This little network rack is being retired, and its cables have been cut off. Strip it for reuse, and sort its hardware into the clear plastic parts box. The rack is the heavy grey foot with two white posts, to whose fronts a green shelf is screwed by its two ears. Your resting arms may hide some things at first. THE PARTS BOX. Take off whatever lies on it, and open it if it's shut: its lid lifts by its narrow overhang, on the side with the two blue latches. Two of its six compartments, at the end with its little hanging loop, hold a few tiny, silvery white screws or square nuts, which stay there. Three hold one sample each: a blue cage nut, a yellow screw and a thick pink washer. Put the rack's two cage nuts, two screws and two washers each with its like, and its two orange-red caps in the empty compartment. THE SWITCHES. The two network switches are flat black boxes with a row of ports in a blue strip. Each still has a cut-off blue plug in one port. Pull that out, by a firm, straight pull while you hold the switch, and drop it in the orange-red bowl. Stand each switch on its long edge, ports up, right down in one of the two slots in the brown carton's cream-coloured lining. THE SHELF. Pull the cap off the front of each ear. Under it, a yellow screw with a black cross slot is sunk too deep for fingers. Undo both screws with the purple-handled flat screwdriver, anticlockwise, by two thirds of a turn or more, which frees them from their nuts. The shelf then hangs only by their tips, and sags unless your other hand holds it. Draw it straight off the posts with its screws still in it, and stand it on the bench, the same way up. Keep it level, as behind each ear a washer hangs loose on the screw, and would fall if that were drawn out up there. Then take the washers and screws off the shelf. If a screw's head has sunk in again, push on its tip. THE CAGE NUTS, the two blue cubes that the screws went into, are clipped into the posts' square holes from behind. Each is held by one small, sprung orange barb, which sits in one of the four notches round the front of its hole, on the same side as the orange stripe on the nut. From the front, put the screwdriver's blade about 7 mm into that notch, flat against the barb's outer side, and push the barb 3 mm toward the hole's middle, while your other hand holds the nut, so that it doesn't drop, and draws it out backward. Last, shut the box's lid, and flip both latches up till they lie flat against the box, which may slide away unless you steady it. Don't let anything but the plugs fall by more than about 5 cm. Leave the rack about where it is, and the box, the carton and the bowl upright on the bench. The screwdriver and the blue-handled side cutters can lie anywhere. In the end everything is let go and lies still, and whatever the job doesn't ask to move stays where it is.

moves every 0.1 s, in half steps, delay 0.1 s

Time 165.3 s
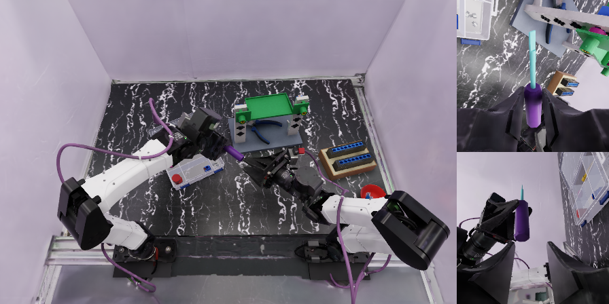C559 R508689352427506569496599488043 L493687366527577559553438557022

R498476497506498510500 L497504499
R498478497505498508500 L497504499
R498480497505498508500 L497504499
R498480497505498508500 L499504498
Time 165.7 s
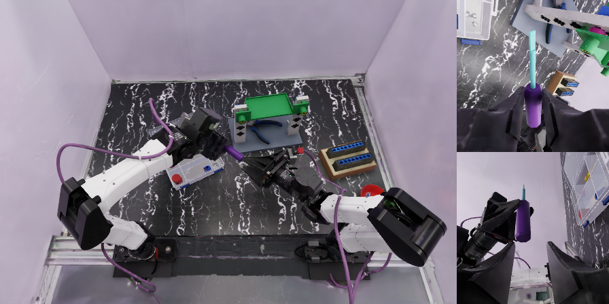C559 R508688353427504569495599489043 L493687366527577559553438557022

R499482498504498507500 L497504499
R499490498 L499504498
L499504498
L499504498
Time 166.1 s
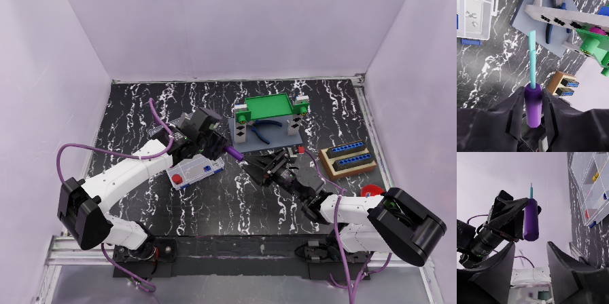C559 R508686352427500568492599491043 L493687366527577559553438557022

L499504498
R500504500
R500506500
R500506500
R500504500
R500504500
hold
R500504500
R490504506
R478502514501498497500
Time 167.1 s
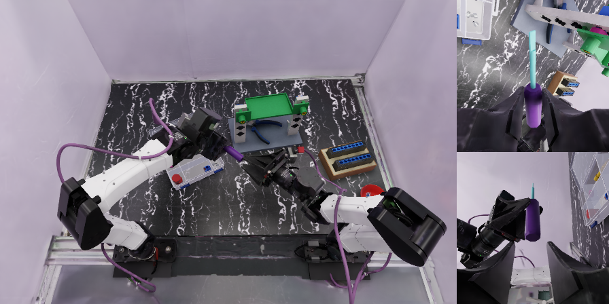C559 R508685352427500568491599491043 L493687366526577558553438558022

R467500523
R459482528504496502500
R457468529509496506500
R459464528510496508500 L512500493497504495490
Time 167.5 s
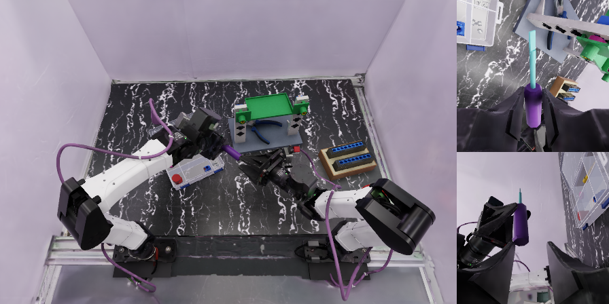C559 R505690355427506568495599487043 L490687368521576561553439558022

R461460525510496508500 L522498486495508492490
R467456519510496508500 L529498482494512490490
R469454518511496510500 L538498478491514486490
R469454518511498510500 L541498474491516486490
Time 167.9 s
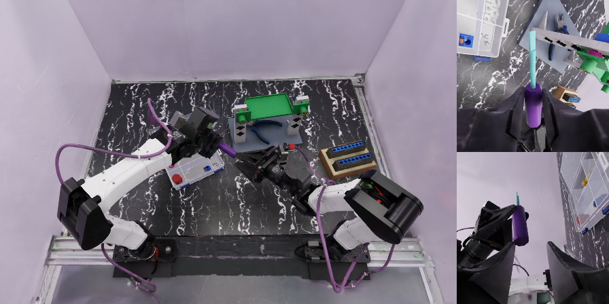C559 R502692358427507568496599486043 L487687370515576563553440560022

R465452520511498510500 L544496472490518485490
R467452519511498510500 L548496472489520483490
R467450519511498510500 L552498467488520481490
R467450519511498510500 L556496465488522481490
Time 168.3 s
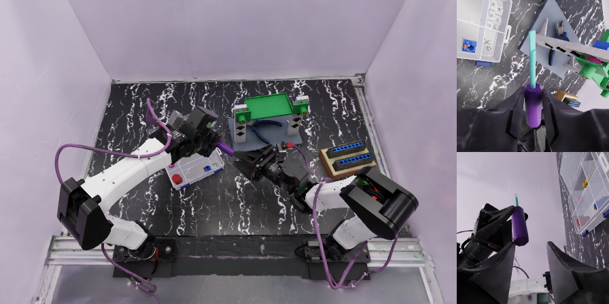C559 R501692360427507568496599486043 L485687371512575565552440560022

R469450515511498510500 L559498463488524481490
R471448514512498511500 L561498462487524480490
R473448510514498510500 L564498459486526478490
R473448510514498510500 L564498459486526478490
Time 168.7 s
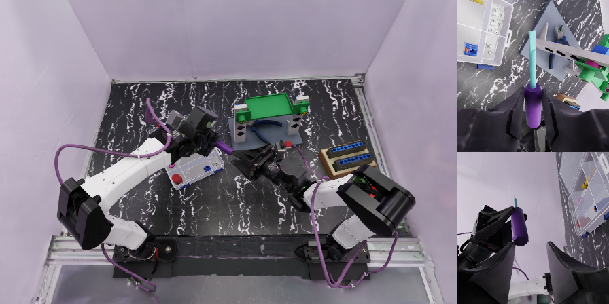C559 R500692361427507568497599486043 L483687372510575566552440561022

R475448509514498510500 L566498458486526478490
R475448509512498511500 L566498458486526478490
R475448509512498511500 L566498458486526478490
R475448509511498510500 L566498458486526478490
R475448509511498510500 L566498458486528478490
R475448509511498510500 L566498458486526478490
R475448509511498510500 L566498458486526478490
R475448509511498510500 L566498458486526478490
R475448509511498510500 L566498458486526478490
R500500500500500500500 L566498458486528478490
L566498458486526478490
L566498458486526478490
L564496459486526478490
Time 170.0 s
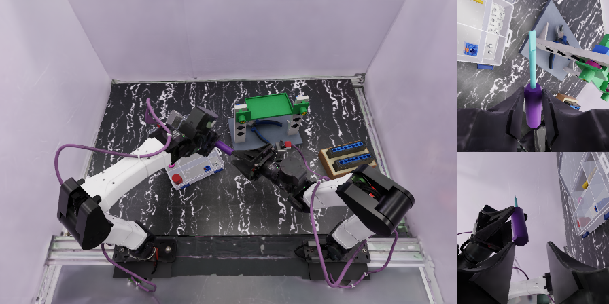C559 R500692360427507568496599486043 L484687372510575565552440561022

R497498502 L564496462486526478490
R497498502 L564496462488526477490
R502496496 L564496462488526477490
R508492490503500501500 L564496462488526477490
R514488484 L564494462489524479490
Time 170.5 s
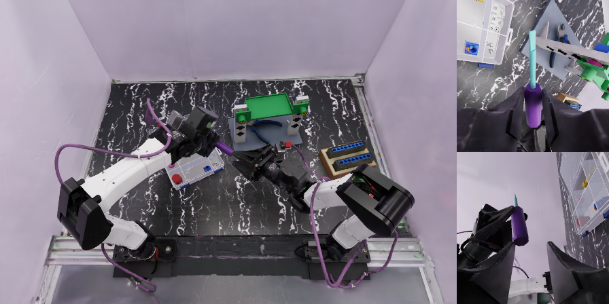C559 R500693360426507567496599486043 L484688371511576564553441561022

R517486482505500504500 L560492467490522480490
R517484482507500503500 L551492472491520482490
R515480483507500503500 L544492479491516482490
R515478483507502503500 L535492485494514483490
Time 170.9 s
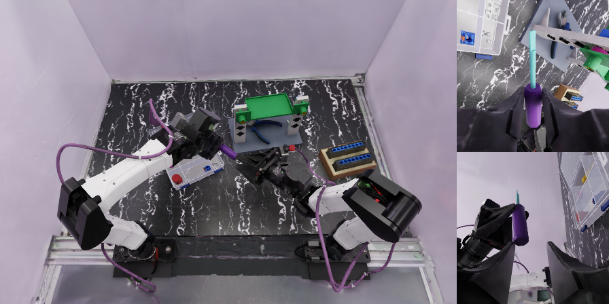C559 R503692356426505567495599487043 L488688368517577562554440559022

R517478482507502503500 L529492489496510486490
R516478485507502503507 L520492494499506491490
R510480486507500503507 L511494498
R507482489506500501505 L501498502
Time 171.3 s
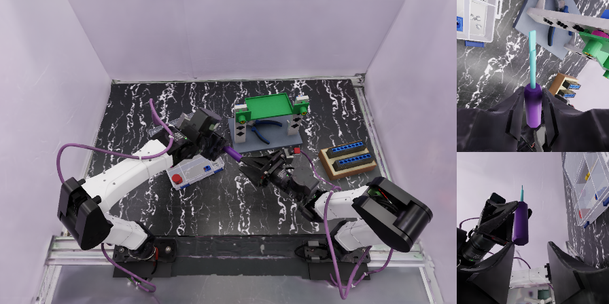C559 R506690353426503567493599488046 L492687366525577559554438558022

R503476493506500501513 L493500504
R501472497506500501513 L490502506
R499468498506500501522 L486502509500494504490
R496462500507498503514 L482504509500494507490
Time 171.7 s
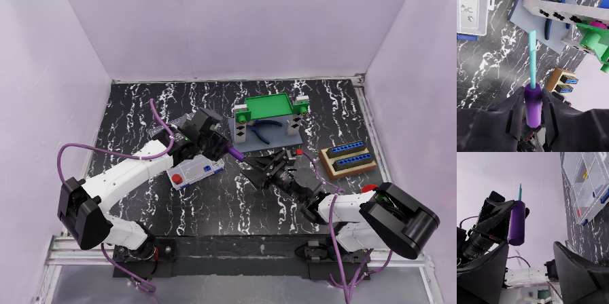C559 R508690352426503568494599488062 L495686365531577557553437557022

R494472502506498501510 L470506519505488511490
R492478503 L467506523505486511490
R494484502 L469506522505488511490
R494482502 L471506518505490511490
